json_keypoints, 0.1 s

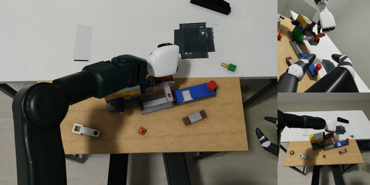R 335 -297 230, 56 83 -4, 67 -42 61, 30, tips 8 71 188, 24 121 186, 7 87 132, -14 98 127, -34 112 121. L 533 -30 157, 31 -3 -95, 22 -97 10, 21, tips 11 104 181, 1 134 195, 15 94 146, 37 102 140, 57 114 131. Camera 180 39 1017, 29 0 -96, 1 -100 0
{"right": {"points": [268.5, -396.6, 234.5, 318.3, -286.5, 214.5, 352.0, -307.5, 245.1], "thumb": [8.0, 71.1, 188.1], "index": [23.9, 121.2, 186.4], "middle": [7.1, 87.2, 131.7], "ring": [-14.5, 98.1, 126.9], "little": [-33.8, 112.1, 120.9]}, "left": {"points": [495.5, -27.0, 271.5, 537.2, -50.1, 159.4, 528.1, -10.0, 155.4], "thumb": [11.2, 103.6, 180.9], "index": [1.0, 134.0, 194.8], "middle": [15.2, 94.1, 146.0], "ring": [37.0, 101.9, 139.6], "little": [57.1, 113.6, 131.4]}}

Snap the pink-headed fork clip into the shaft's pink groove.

{"right": {"points": [268.4, -396.6, 234.5, 316.4, -285.2, 212.8, 353.8, -308.6, 246.8], "thumb": [7.8, 72.0, 188.0], "index": [23.8, 120.4, 186.2], "ring": [-14.4, 98.2, 126.8]}, "left": {"points": [494.9, -25.9, 263.5, 532.8, -37.7, 149.8, 528.4, -18.3, 148.1], "thumb": [11.1, 103.5, 181.0], "index": [1.1, 133.8, 194.8]}}
